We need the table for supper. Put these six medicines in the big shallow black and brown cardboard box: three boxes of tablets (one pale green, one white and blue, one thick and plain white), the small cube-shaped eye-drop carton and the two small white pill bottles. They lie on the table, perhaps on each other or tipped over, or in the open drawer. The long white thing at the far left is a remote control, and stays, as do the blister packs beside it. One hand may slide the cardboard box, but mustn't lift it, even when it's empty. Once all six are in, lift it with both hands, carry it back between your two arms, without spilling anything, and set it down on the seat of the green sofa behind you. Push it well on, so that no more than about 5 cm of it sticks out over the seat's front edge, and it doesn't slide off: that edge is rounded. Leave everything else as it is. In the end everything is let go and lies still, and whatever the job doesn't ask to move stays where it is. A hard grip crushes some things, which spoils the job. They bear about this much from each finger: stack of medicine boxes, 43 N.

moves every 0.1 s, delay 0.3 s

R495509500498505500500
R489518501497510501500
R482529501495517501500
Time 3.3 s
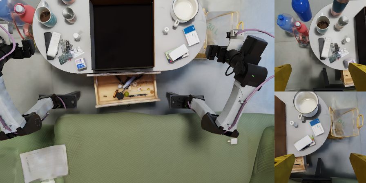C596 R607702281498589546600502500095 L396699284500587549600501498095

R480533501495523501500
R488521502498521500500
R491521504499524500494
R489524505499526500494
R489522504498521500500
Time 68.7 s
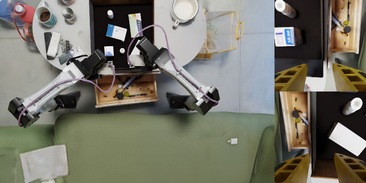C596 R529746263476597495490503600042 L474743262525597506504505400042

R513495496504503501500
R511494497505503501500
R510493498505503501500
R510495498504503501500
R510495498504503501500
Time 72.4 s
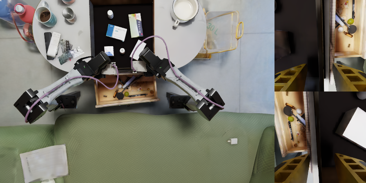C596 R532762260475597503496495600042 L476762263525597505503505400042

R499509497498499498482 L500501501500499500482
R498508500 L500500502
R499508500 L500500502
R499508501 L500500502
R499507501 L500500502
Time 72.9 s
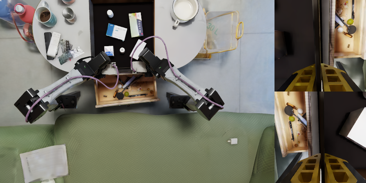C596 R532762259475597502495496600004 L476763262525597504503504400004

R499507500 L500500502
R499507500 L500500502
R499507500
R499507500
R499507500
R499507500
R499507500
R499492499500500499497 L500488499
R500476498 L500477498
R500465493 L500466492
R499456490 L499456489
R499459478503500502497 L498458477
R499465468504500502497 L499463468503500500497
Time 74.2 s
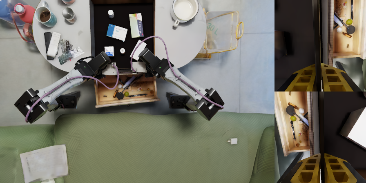C596 R532761258476597500495499600004 L477763261526597503502502400004

R499473467504500502497 L499472468504499499497
R499482466504501502497 L499481466504499499497
R498489465505500502497 L499488465504499499497
R498492462505501502497 L499490462504499499498
R498491478506501502497 L499490477505499499497
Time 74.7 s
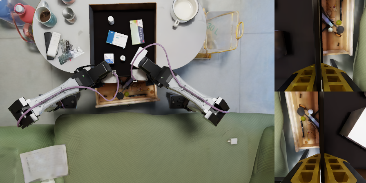C596 R533752244477597498495501600004 L477753248525597501502500400004

R497492479506500503497 L499490479506499499497
R497492477507500503497 L499491476506499499497
R497493467507500503497 L499491467506499499498
R497492479506501503497 L499491479506499498498
R497492479506501503497 L499492479506499498497
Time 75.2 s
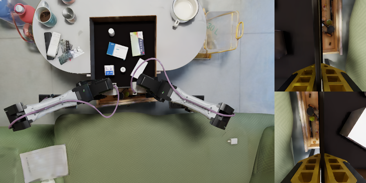C596 R533752230477597497496502600004 L477753235524597500502499400004

R497492477506500503497 L499492476506499498498
R497493467506500503497 L499492467506499498498
R497493479506501503497 L500492480505499498497
R497493479506501503497 L500492480506499498498
R497493477506501503497 L500492477506500498497
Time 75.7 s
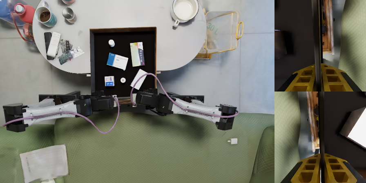C596 R533752216478597498495501600004 L477753220523597500502500400004

R498494468506501504497 L500493468506499498497
R498494479505501503497 L501493480505499498498
R497494479505501503497 L500492480505499498497
R497494477506501503497 L500491477506499499498
R497494467506501503497 L500491468506499499498
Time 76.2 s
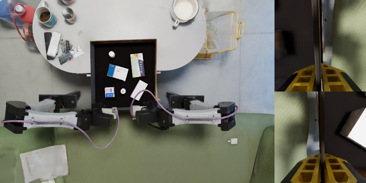C596 R533752201478598498496501600004 L477754205524597501501500400004

R497492479505501503497 L501490480505499499498
R497492480505501503497 L500490481505499498498
R497492477506501503497 L500490477506500498498
R497492466506501503497 L501491468506500498497
R497491478505501503497 L501490479505499498497
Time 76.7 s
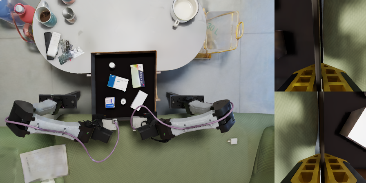C596 R533753188477597498496501600004 L477755192524597501501500400004

R497492480506501503497 L501490481506499498497
R498492477506501503497 L502491478506500498498
R498493467506501503497 L503492469506500498498
R498492479506501503497 L502491480506499498498
R498493480506501503497 L503492481506499498498
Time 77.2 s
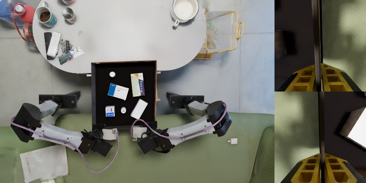C596 R533754174478597499496501600004 L477755179524597501501501400004

R498494478506501503497 L504492479506500498497
R499495469506501504497 L506494470506500498497
R498494480506501503497 L504493481506500498498
R498495481505501504497 L505494482505500498497
R498495479505501504497 L505494480506500498498
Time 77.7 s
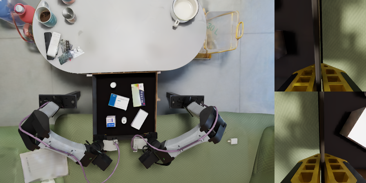C596 R533755159478597499497501600004 L477756164524597501501501400004

R500497471505501504497 L507496472505500498498
R501498466504501503497 L508498468505500498497
R501499467504501504497 L508498469504500498498
R501499469504501504497 L508498472504500498498
R501500470504502504497 L509499472504500498498
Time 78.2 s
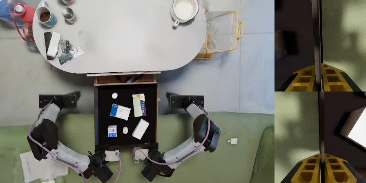C596 R535757143478598498497502600004 L479759147524597500501500400004

R502501469504502504497 L509500472504500498497
R502501470504501504497 L510500473504500499498
R503502471504501504497 L511501473504500499498
R503502471504501504497 L511501473504500499497
R502502472504502504497 L510501474504500499498
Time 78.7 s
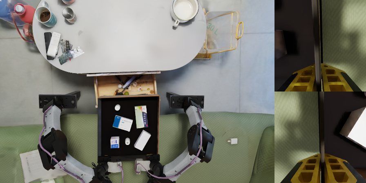C596 R538761127478598495497504600004 L482763132525597497500497400004

R502503471504502505497 L510502474504500499498
R502504471504502505497 L510503474504500499498
R502503473504502505497 L510502476504500499498
R500506478504501505497 L508504481505500499498
R498507483505501505497 L506506486505500500498
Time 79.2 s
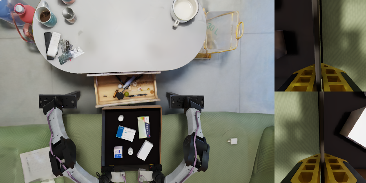C596 R542765110479598493498506600004 L486768115526597495500495400004

R495503494505501505497 L504502497506500500498
R493504499506501505497 L502503503506500500498
R493505503506501505497 L501504505506500500498
R493507502506501505497 L500507505506500499497
R493509503506501505497 L501508506506500499498
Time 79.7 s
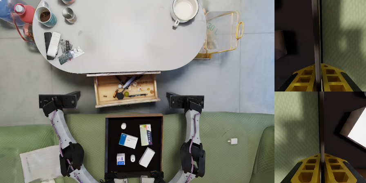C596 R546771097479597491498508600004 L490774103526596493499493400004

R492507505506501505497 L501507507506500499498
R493501505505501505497 L502502508505500499498
R493499505504501505497 L502499507504500499498
R493499505504501505497 L501499507504500499498
R493501504504501505497 L501501507504500499498
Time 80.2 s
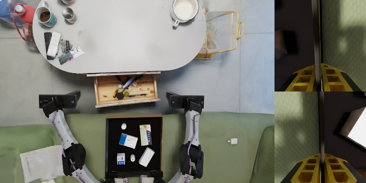C596 R546776096479597493499507600004 L490778101525597494499495400004

R493503504504501505497 L501504506505500499498
R493503504504501505497 L501504507505500499498
R493502505504500504497 L501503508505500499498
R493501506505501504497 L501503509505500499498
R493501506505500504497 L501503509505500499498
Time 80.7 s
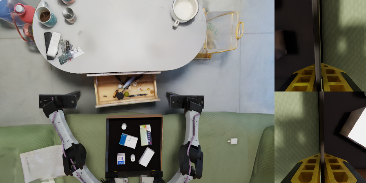C596 R546778095478597493499507600004 L490780101525597494499494400004

R493501506505500504497 L501503509505500499498
R493500506505500504497 L501503509505500499498
R493500507505500504497 L501503509505499499498
R493500507505500504497 L501503509505499499498
R494500508504500504497 L502502509505499499498
R495500508504500503497 L503502508504499498498
R495499507504500503497 L503502507504499498497
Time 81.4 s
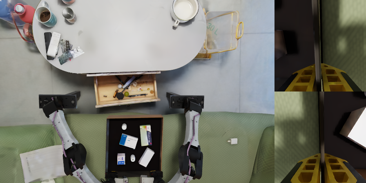C596 R546778094478597493499507600004 L489780100525597494498494400004

R496499507503500503497 L502502506504499498498
R497498506503500503497 L502502506503499498497
R497498505502500502497 L503501505503499498497
R497498503 L503502504
R497498503 L502501503
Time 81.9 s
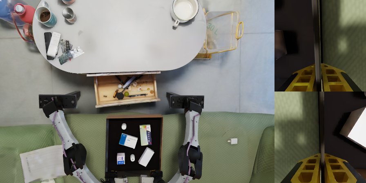C596 R545779095477597495499505600004 L489780101525597496498496400004

R498498501 L502501501
R498498500 L502501500
R498498499 L502501500
R498498499 L502501500
R498498498
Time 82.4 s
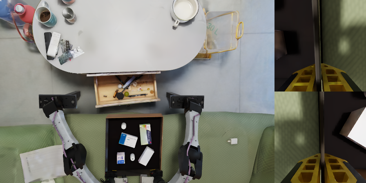C596 R545779096477597497499503600004 L489780102525597498499499400004

R498498498
R498498498
R499498498
R499498498
R499498498
R499498498499500501537 L500501499499501500538
R499498498499500501537 L500501499499500500538
R504499496498500497524 L498501498498501502524
R512502493496499492500 L495496494496501504500
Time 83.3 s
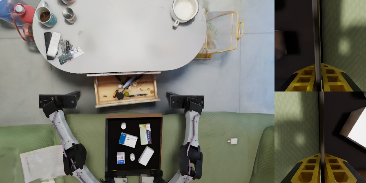C596 R545779097474597498499501600010 L489780102527596499499500400010

R514503492495499490500 L494494494496501504500
R514503492495499490500 L494495495496501504500
R514490493493498491500 L495484495494501502500
R512477493491498494500 L496473496493501500500
R510462494489499497500 L499458497491501497500
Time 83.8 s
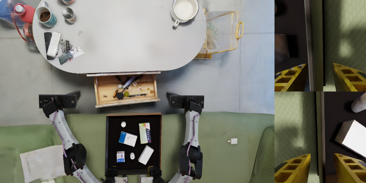C596 R542778098468595501499499600040 L490782103529596501499502400040

R507453492487499499500 L504440492487500493500
R505455499486499499500 L505432490484500491500
R504462508487498498500 L505434492484500490500
R500479521490498496495 L500445499487500492500
R495491527491497495495 L496454504489500493500
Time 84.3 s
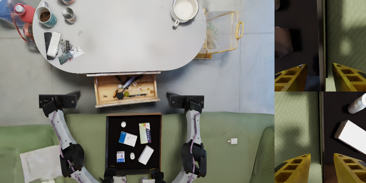C596 R543766098467594493499507600040 L488777105528596498499498400040

R493500531492496494500 L493458507490500493500
R497502515493495495500 L496465503491500494500
R498500512491494495495 L497465500491500494500
R496500514490494495495 L497466500491500494500
R497501525491493494500 L493468506492500494500
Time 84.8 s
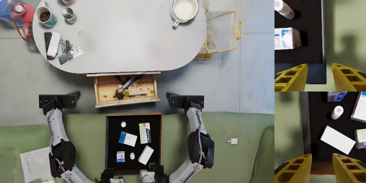C596 R539759115467594488501513599036 L486763109533594489498489401040

R496498515491494495500 L495470504493500495500
R495498514491494496495 L499472499493500495500
R496500516491493496495 L503477495493500495500
R497502524491493495500 L501483496495500496500
R497500516492494495500 L500484497496500497500
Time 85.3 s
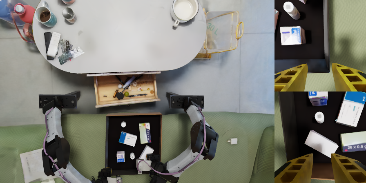C596 R536759127469594484501517598029 L484757111536592484498484401040

R496499514491493496495 L501481497496500497500
R496500516490492496495 L501483498496499497500
R496502524491492495500 L501487498497499498500
R496500516491493496500 L501494499
R496499514491492497495
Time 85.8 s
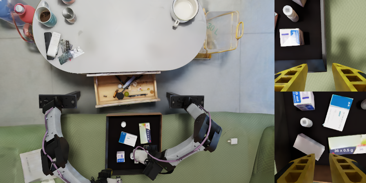C596 R533760139472594481500520598023 L484756111538591482497481402040

R496500516490492497495 L500504500
R496501523490492496500 L500504500
R495499516491493497500 L500503501
R496499514491491497495 L500503500
R496500516490490497495 L500503500
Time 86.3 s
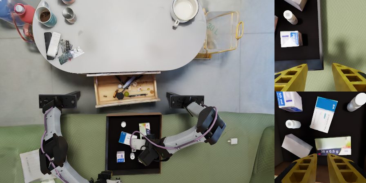C596 R530761153475594477500524597018 L485752110539590479497479402040

R496501524490491496500 L500503500
R497500516491492497500 L499503500
R499500514491491497500 L499503500
R500501516490490497500 L499503500
R498501524490490496500 L500503500
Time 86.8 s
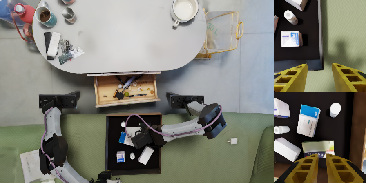C596 R525761169477594474501527596013 L485752110539590480498479402040

R499501518491492496500 L500503500
R500501515490490496495 L500503500
R497502515490490496495 L500503500
R493502522489491496500 L500503500
R493500515490492498500 L500502500
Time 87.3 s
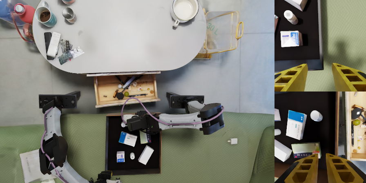C596 R523762182479593471500529596011 L485752110539590480498479402040

R494507510489491498495
R493516510489491498495
R492519509489492498500
R493527504490494499500
R492531494490494502500
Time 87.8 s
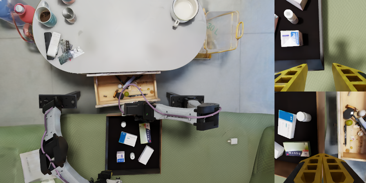C596 R521765195484593467497533594000 L485753110539590480498479402040

R492528488490494503506
R495533483490495502500
R494534479491496503500
R494528474491497503500
R496521470491497503500
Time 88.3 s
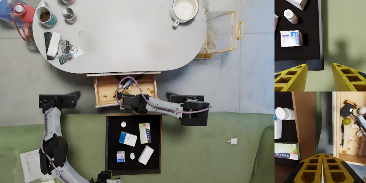C596 R521776200488593466496534594000 L485753110539590480498479402040

R495509466491498503500
R495504466491499502500
R497502466491500500500
R499501467492500499500
R501501467492500499500
